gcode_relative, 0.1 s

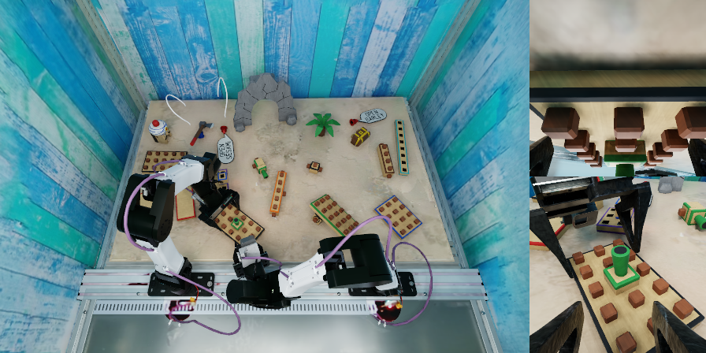R 112 112 72, 90 35 -26, 36 -93 -1, 43. L 207 171 32, -31 -39 -86, 78 -62 0, 91. Camera -152 25 943, 49 2 -87, 0 -100 -2

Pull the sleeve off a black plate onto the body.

T1 G91 G1 X0.0 Y0.0 Z0.0 A0.0 B0.0 C0.0 S42.2
T2 G91 G1 X0.1 Y-0.5 Z-0.4
